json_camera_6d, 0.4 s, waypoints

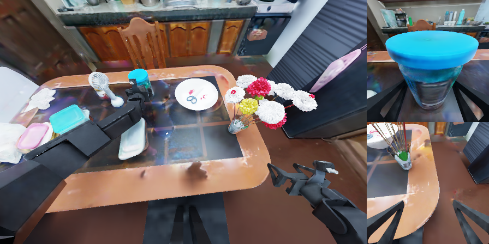R 389 173 400, 1 -37 93, 100 1 -1, 99. L -250 -200 623, -9 -73 68, 100 -8 5, 90. Base. Camera 533, 0 -50 -87
{"right": {"position": [0.389, 0.173, 0.400], "rotation": [0.008, -0.928, -0.373, 1.000, 0.011, -0.006], "gripper": 0.099}, "left": {"position": [-0.250, -0.200, 0.623], "rotation": [-0.018, -0.679, -0.734, 0.996, -0.077, 0.047], "gripper": 0.090}, "base": [0.000, 0.000, 0.000]}

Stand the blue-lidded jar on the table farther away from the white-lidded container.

{"right": {"position": [0.390, 0.174, 0.400], "rotation": [0.008, -0.928, -0.373, 1.000, 0.011, -0.006], "gripper": 0.099}, "left": {"position": [-0.250, -0.199, 0.622], "rotation": [-0.018, -0.678, -0.735, 0.996, -0.079, 0.048], "gripper": 0.100}, "base": [0.000, 0.000, 0.000]}
